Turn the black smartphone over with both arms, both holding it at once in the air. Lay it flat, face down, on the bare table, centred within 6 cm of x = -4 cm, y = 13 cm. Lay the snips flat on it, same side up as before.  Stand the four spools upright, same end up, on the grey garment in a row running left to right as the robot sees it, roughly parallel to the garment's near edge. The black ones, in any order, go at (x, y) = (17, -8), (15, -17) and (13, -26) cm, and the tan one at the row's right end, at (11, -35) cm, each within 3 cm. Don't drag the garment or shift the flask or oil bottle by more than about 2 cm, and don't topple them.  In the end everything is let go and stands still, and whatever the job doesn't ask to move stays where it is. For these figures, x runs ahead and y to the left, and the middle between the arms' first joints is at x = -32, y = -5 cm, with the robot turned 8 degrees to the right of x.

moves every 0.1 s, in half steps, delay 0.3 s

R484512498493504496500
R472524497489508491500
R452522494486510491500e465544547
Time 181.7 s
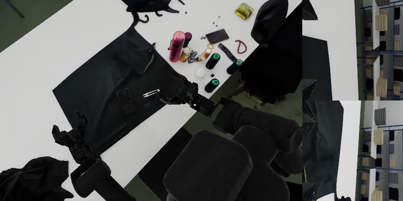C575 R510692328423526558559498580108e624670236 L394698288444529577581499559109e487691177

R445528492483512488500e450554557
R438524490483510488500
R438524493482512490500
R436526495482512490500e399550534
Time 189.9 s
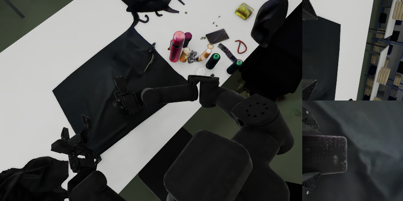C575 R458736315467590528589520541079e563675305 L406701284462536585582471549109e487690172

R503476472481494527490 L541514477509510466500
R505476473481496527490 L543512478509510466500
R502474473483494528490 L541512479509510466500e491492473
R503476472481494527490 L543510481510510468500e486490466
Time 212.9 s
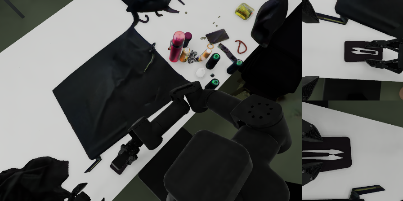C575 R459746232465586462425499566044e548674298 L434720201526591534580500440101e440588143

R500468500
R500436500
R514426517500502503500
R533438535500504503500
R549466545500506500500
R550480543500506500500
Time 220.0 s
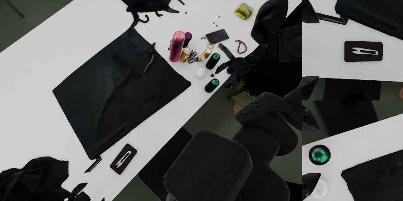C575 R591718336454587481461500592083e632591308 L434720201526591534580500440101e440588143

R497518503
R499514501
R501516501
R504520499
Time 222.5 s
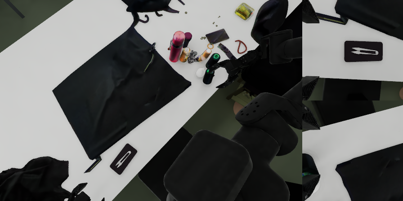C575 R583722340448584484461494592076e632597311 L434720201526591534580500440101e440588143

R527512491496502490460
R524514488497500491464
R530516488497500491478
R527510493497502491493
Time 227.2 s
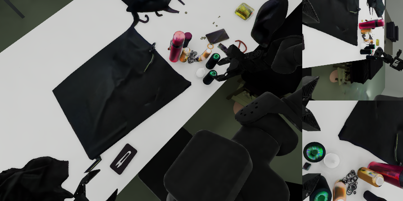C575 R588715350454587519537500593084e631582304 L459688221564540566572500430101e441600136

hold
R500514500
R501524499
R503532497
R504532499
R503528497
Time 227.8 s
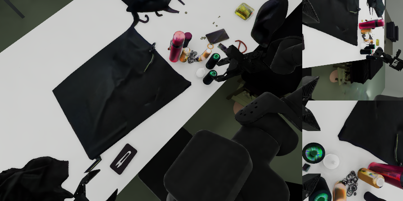C575 R587718350453586519537500593084e631584305 L459688221564540566572500430101e441600136

R503516497
R501514499
R503516500
R503518497
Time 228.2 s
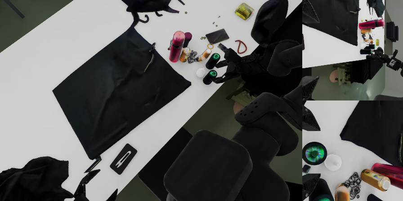C575 R587723350453586519537500593084e631588307 L459688221564540566572500430101e441600136

R503516497
R501516499
R503514500
R503508500500500500460
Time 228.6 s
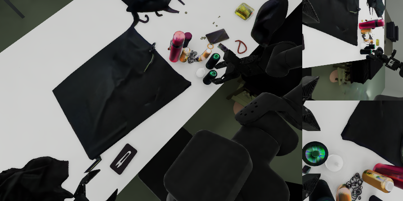C575 R587726350453586519537500593084e632591308 L459688221564540566572500430101e441600136

R501504499501500499460
R501502499501500499460
R501502496500500500460
R501500496499500501460
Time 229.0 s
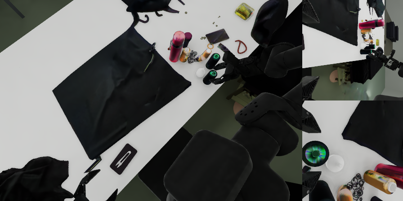C575 R588727350454586519538499593058e632592309 L459688221564540566572500430101e441600136

R500500497497500500460
R501502499499500499460
hold
hold
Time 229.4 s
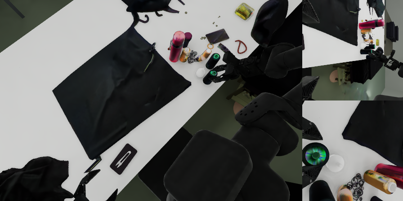C575 R588727350453586519537500593050e632592309 L459688221564540566572500430101e441600136

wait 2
R503468497
R504436496
R503402500
R500386497
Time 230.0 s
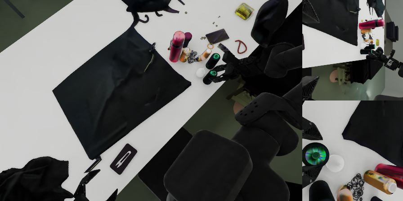C575 R588726349454587518537501593050e631588307 L459688221564540566572500430101e441600136

R480394494
R459408487
R438444479
R431472480
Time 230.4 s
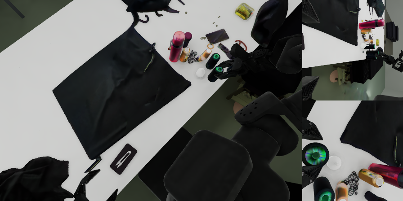C575 R588706348455587518538500592050e628574300 L459688221564540566572500430101e441600136

R427490479
R428494480
R427496479
R424498476
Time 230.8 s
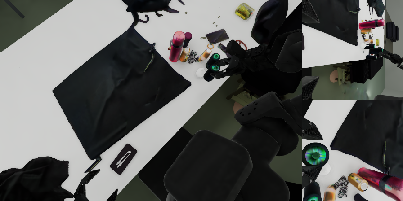C575 R576699343455587519538500592050e624566296 L459688221564540566572500430101e441600136

R425498478
R427498476
R425498478e484508527
R424498476e484512529
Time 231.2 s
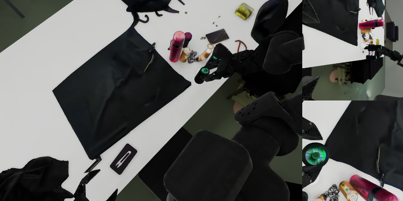C575 R563699339455587519538500592050e622567299 L459688221564540566572500430101e441600136

R425498475
R425498475
R425496475
R425496475
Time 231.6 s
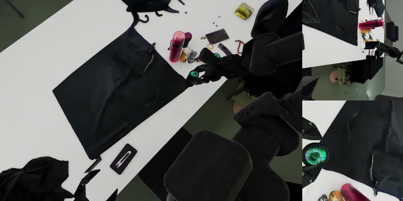C575 R551699336455587519538500592050e620569304 L459688221564540566572500430101e441600136

R424496476
R424498476
R424498476
R425498478
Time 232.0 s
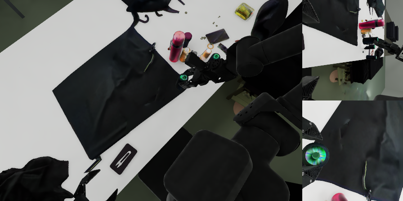C575 R535699331455587519538499592050e618577312 L459688221564540566572500430101e441600136

R425496478
R425498478
R427498476e451542542
R428502475e433516537
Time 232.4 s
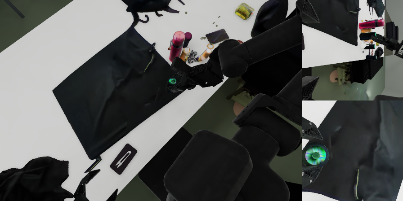C575 R521699326455587519538499593050e613586321 L459688221564540566572500430101e441600136

R428502475
R431502475
R433502476
R431502478
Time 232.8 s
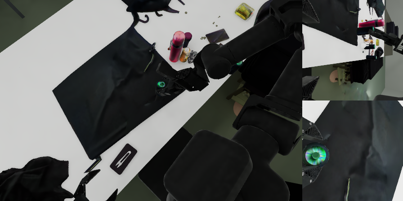C575 R507699322454587519538500592050e601591328 L459688221564540566572500430101e441600136

R430502479
R428500478
R428500478
R428498478
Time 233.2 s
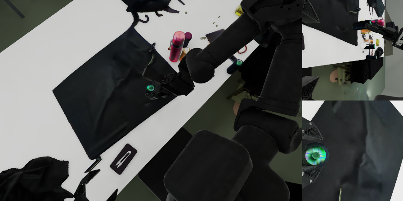C575 R494700317454587519538500593050e583588331 L459688221564540566572500430101e441600136

R428498478
R425498478
R425498478
R427498479e439516489
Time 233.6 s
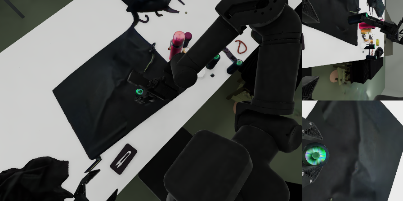C575 R480700313455587518538500593050e567588330 L459688221564540566572500430101e441600136

R427500479e441518488
R427502476
R428506475
R430508476
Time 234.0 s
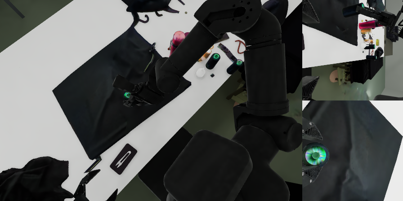C575 R466701309454587519538500593050e554590327 L459688221564540566572500430101e441600136

R434520478
R434526478
R448542481
R459554484e466564494
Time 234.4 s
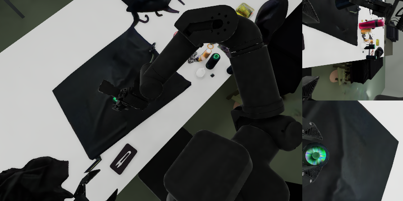C575 R454703305454587519538500593050e543593323 L459688221564540566572500430101e441600136

R480560491e482570504
R493554493
R496542496
R494522497
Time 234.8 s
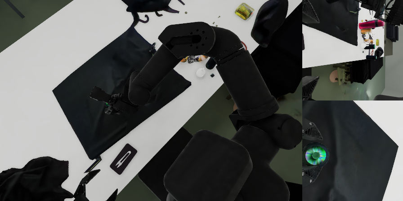C575 R445713303454587519537499593050e534602320 L459688221564540566572500430101e441600136

R497520500e504534507
R494518500e508538509
R499522499
R494516497
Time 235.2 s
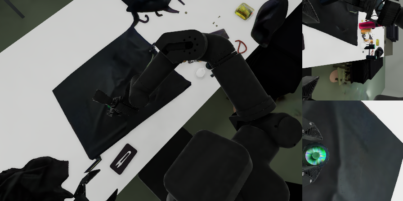C575 R445720302454587519537499593050e533610321 L459688221564540566572500430101e441600136

R494512500
R494512500
R496512499e507528504
R496512499e508530506
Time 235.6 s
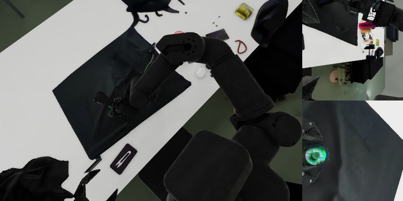C575 R445724302454587519537500593050e534615322 L459688221564540566572500430101e441600136

R496506499
R496500499
R497500500
hold
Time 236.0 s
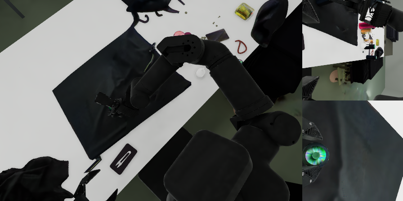C575 R445726302454587519537500593050e534618322 L459688221564540566572500430101e441600136

R499500499501502501521
R499500499501502501521
R500502497499500501519
R499500499499500501508
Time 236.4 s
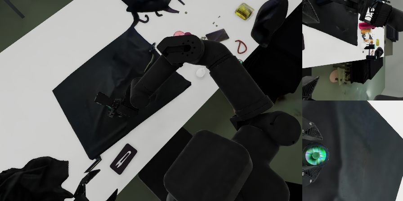C575 R445726303454587520538499592051e534619322 L459688221564540566572500430101e441600136

hold
hold
hold
hold
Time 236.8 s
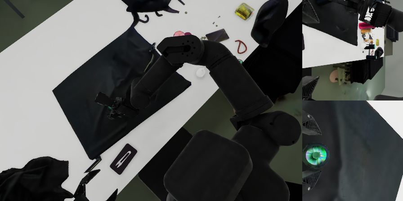C575 R445726302453586519538500593070e535619322 L459688221564540566572500430101e441600136

R500466500
R501434501
R515426513
R538440525500500500500
R557468531
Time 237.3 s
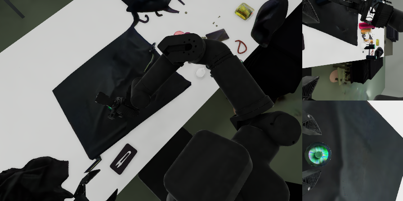C575 R446721302454587519538500592070e537616324 L459688221564540566572500430101e441600136

R559486532e562490529
R565500532500500497500
R563500531
R560498531499500499500
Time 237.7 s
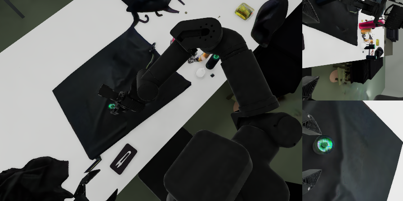C575 R455713307454587519538500593070e547609329 L459688221564540566572500430101e441600136

R563500531
R563498531497500497500
R563498531
R560496534
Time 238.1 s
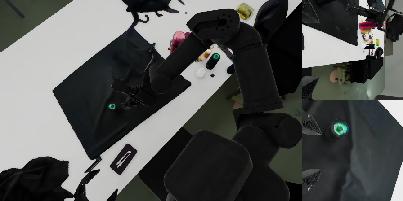C575 R468713314455587519538500593070e559608333 L459688221564540566572500430101e441600136

R563500531500500497500
R563500531
R560496531
R563498531499502499505
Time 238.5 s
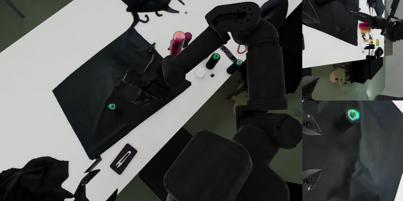C575 R482713320457589518538500593070e573607335 L459688221564540566572500430101e441600136

R563498531497502497505
R562498532
R560496534
R560498531499500499500
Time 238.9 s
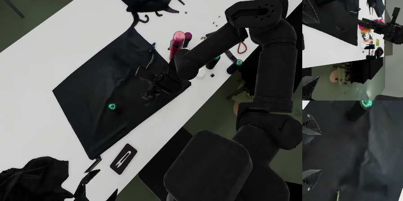C575 R495713326459589517538500593073e587606335 L459688221564540566572500430101e441600136

R560498531
R559496532
R560496531499502499500
R560496531
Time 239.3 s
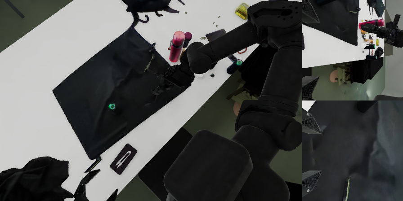C575 R508713333459590516537500593075e602608332 L459688221564540566572500430101e441600136

R559496532499502499500
R559496532
R557494536
R557496536500502500500
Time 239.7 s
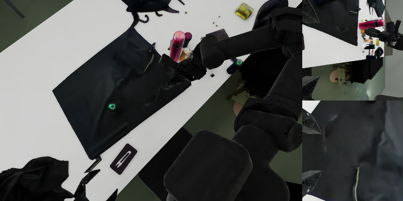C575 R521713338461591515537500593075e617613325 L459688221564540566572500430101e441600136

R556494535
R557494536500502500505
R559494535500502500505
R557494536
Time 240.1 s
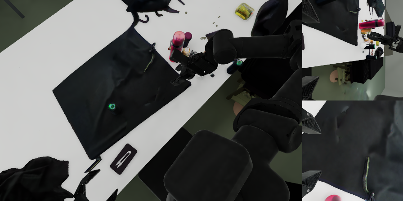C575 R532713344462591515537500593075e627620318 L459688221564540566572500430101e441600136

R560496534499502499500
R562496532
R562496535
R563500531
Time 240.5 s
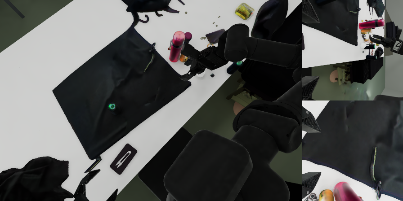C575 R546713351463592514537500593079e636628308 L459688221564540566572500430101e441600136

R566500531497504497500
R566500531
R566498534
R566502531500502497500
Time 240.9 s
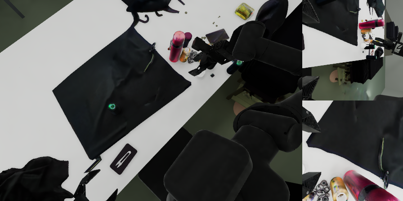C575 R557712357464592514537500593079e640630302 L459688221564540566572500430101e441600136

R566502531
R566500531
R569500531497502497500
R569500531e507498487
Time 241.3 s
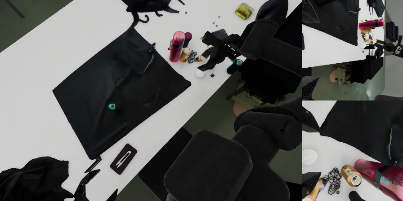C575 R571712364465593514537500593079e644627297 L459688221564540566572500430101e441600136

R563500531e507502487
R536500518
R534502515500502497505
R535500519500500497505
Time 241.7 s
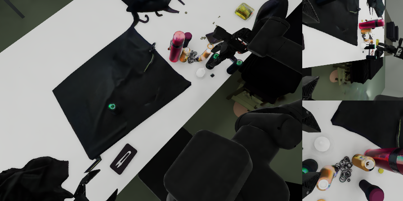C575 R584712370466593513537500593079e645626294 L459688221564540566572500430101e441600136

R538500519
R525500515
R520504512
R518508510
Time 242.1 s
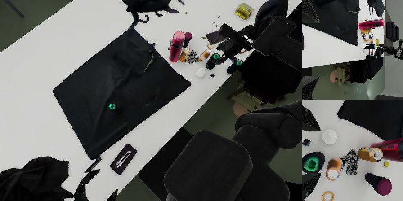C575 R591713373468594513537500593084e646625293 L459688221564540566572500430101e441600136

R517510506
R513510504
R511508506
R513508504
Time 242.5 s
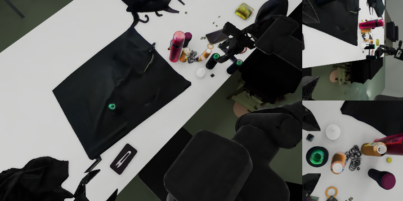C575 R595714375468594514538500593084e646625293 L459688221564540566572500430101e441600136

R513508504
R508506503
R504502501
hold
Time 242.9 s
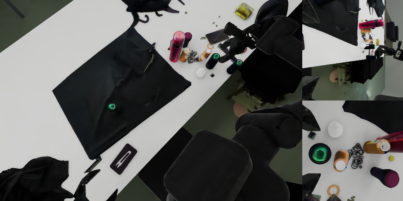C575 R597715376468594514538500593084e646625293 L459688221564540566572500430101e441600136

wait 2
R493512501
R487526501
R489532500
R494530500
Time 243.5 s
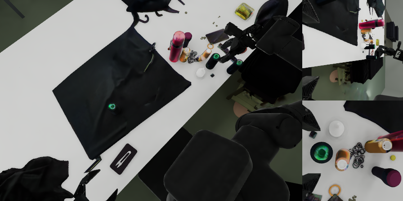C575 R597717377468594514538500593084e646625294 L459688221564540566572500430101e441600136

R496526501
R497518500
R497514500
R499514501
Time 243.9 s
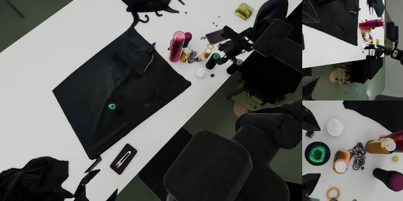C575 R596723377468594513538500593084e645626295 L459688221564540566572500430101e441600136

R499514501
R500514500
R500514500
R499510501
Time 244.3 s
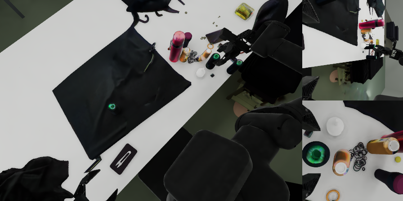C575 R595726377468594513538500593084e644627296 L459688221564540566572500430101e441600136

R499504501499500499460
R499500501500500500460
R499500501500500500460
R500500500500500500460
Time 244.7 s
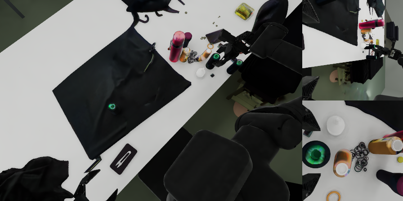C575 R596728377468594513538500593077e643627297 L459688221564540566572500430101e441600136

R500500500500500500460
R500500500500500500460
R500500500500500500460
hold
